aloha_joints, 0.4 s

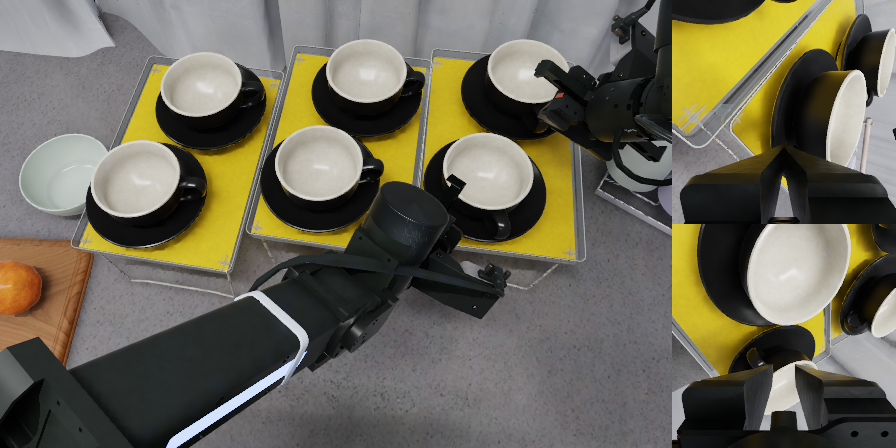R joints -6 115 94 -34 -20 27, 516 -252 249, 53 28 -80, 32 81 49, 19. L joints -40 120 77 8 -1 92, 417 -130 182, 57 -54 -62, 44 -43 79, 0. Camera 149 -9 752, 43 1 -90, -2 -100 -2
[-0.702, 2.096, 1.347, 0.131, -0.016, 1.614, 0.00, -0.105, 2.013, 1.632, -0.592, -0.342, 0.478, 0.22]

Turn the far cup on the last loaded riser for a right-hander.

[-0.721, 2.178, 1.353, 0.210, -0.087, 1.566, 0.00, 0.122, 2.226, 1.940, -0.572, 0.217, 0.523, 0.22]
